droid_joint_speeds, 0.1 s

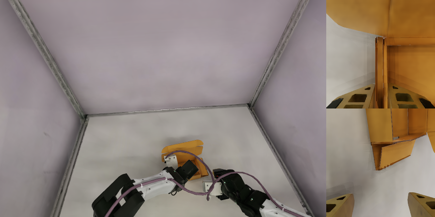R joints 35 61 18 -4 11 -66, 244 -178 59, 66 22 -72, 74 1 68, 54. L joints -55 112 67 -28 -31 -58, 298 27 35, 56 8 -82, 14 -99 0, 9. Camera -41 63 884, 68 -2 -73, -7 -100 -3

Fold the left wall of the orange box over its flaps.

[0.08, 0.11, -0.03, 0.21, 0.09, 0.03, 0.55, 0.00, 0.00, 0.00, 0.00, 0.00, 0.00, 0.93]
